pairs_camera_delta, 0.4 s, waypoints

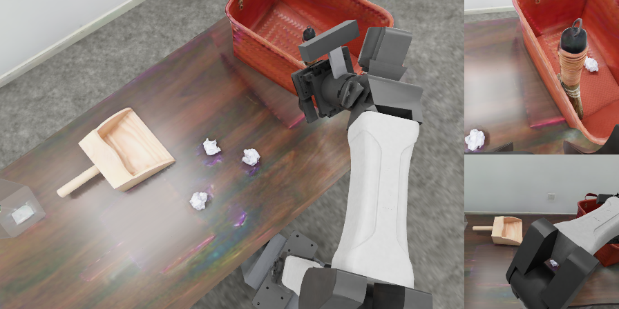R 174 -113 618, -27 -36 89, 87 -48 7, 63. Camera 757, 0 -25 -97

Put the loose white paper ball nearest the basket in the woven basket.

position x=-54 y=+58 z=+26 rotation rx=-4.5 ry=+1.5 rz=+4.3 grip=+5
